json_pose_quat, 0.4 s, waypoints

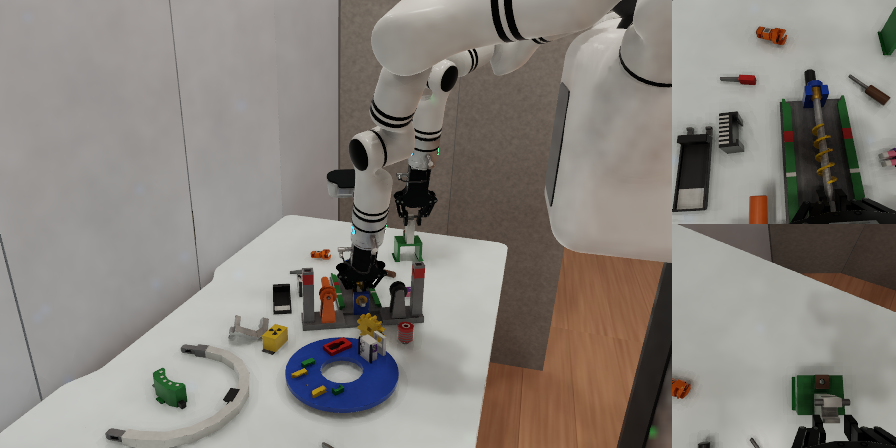R 323 -299 105, 11 -23 -97, -91 -41 -1, 25. L 371 -66 41, 18 -34 -92, -89 -45 -1, 13. Camera 117 763 515, 32 -88 -37, -94 -34 0
{"right": {"position": [0.323, -0.299, 0.105], "rotation": [0.068, 0.831, -0.541, 0.112], "gripper": 0.025}, "left": {"position": [0.371, -0.066, 0.041], "rotation": [0.100, 0.835, -0.514, 0.170], "gripper": 0.013}}

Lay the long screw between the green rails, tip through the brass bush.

{"right": {"rotation": [0.068, 0.831, -0.540, 0.113], "gripper": 0.024}, "left": {"position": [0.370, -0.065, 0.041], "rotation": [0.100, 0.835, -0.515, 0.169], "gripper": 0.028}}
